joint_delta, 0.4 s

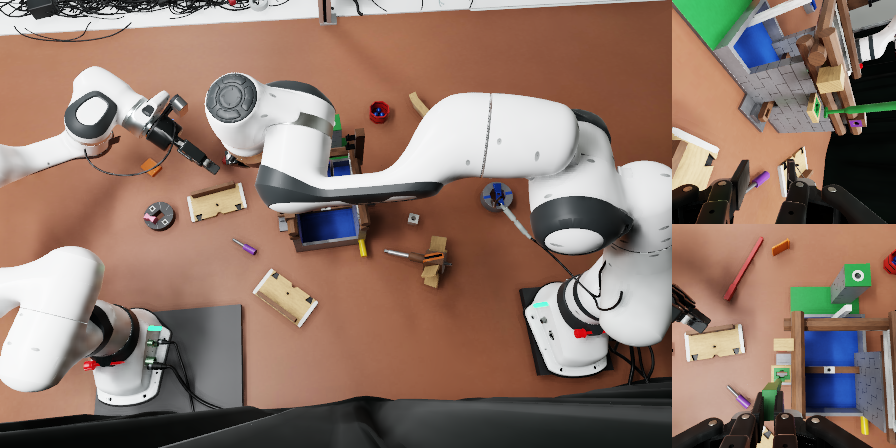R joints 60 31 16 -70 -22 105 74, 290 155 334, 24 3 -97, 8 -100 -1, 12. L joints -107 -81 103 -128 24 114 17, 386 311 148, -51 -74 -45, -41 -26 88, 35. Camera -165 28 1171, 35 -1 -94, -6 -100 -1

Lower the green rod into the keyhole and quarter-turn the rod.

R498496499491490505505488 L486519516507503508463501
